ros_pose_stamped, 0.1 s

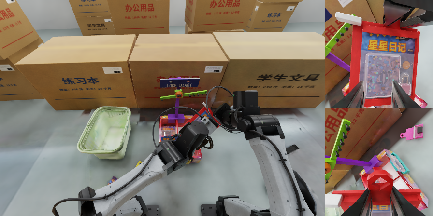R 323 -175 345, 73 10 -68, -45 -68 -58, 26. L 270 -80 327, 79 -46 -41, -61 -69 -39, 36. Camera -71 69 822, 68 1 -73, -1 -100 -2
right_pose: {position: {x: 0.3229, y: -0.1746, z: 0.3454}, orientation: {x: -0.847, y: 0.348, z: -0.346, w: 0.203}}
right_gripper: {position: 0.0256}
left_pose: {position: {x: 0.2696, y: -0.0803, z: 0.3269}, orientation: {x: 0.743, y: -0.390, z: 0.543, w: 0.024}}
left_gripper: {position: 0.0356}

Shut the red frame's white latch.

right_gripper: {position: 0.0140}
left_pose: {position: {x: 0.2644, y: -0.0954, z: 0.3705}, orientation: {x: 0.687, y: -0.442, z: 0.558, w: 0.145}}
left_gripper: {position: 0.0037}
